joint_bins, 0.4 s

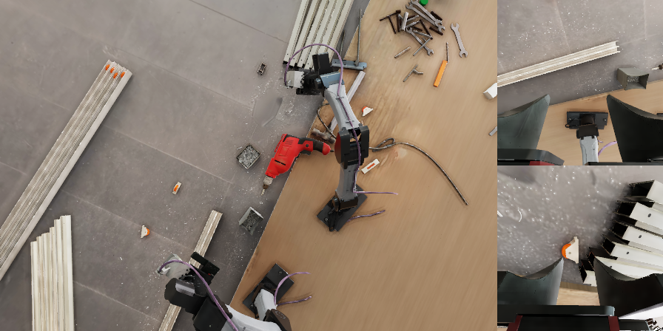R joints -36 130 105 -47 -18 -74, 418 -514 40, 41 7 -91, 61 -77 22, 47. L joints 11 85 109 -86 5 9, 276 276 313, 48 0 -88, 1 -100 0, 87. Camera 340 -57 1449, 3 -3 -100, -75 -66 0

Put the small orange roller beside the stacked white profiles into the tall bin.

128 134 128 128 128 127 139 128 128 128 128 128 128 255
